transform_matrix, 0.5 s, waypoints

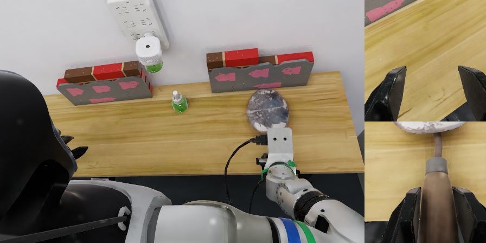R 221 -257 39, 61 3 -79, 4 -100 -1, 31. L 216 252 94, 66 -34 -67, -46 -89 0, 55. Camera -17 -189 717, 43 22 -88, 11 -97 -20
right matrix: 0.788 0.043 0.614 0.221 0.030 -0.999 0.031 -0.257 0.615 -0.006 -0.788 0.039; gripper: 0.031
left matrix: 0.597 -0.457 0.659 0.216 -0.304 -0.890 -0.341 0.252 0.742 0.003 -0.670 0.094; gripper: 0.055

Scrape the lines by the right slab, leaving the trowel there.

right matrix: 0.799 0.043 0.600 0.219 0.037 -0.999 0.022 -0.257 0.600 0.004 -0.800 0.039; gripper: 0.000
left matrix: 0.600 -0.454 0.659 0.216 -0.302 -0.891 -0.339 0.253 0.741 0.004 -0.671 0.094; gripper: 0.056
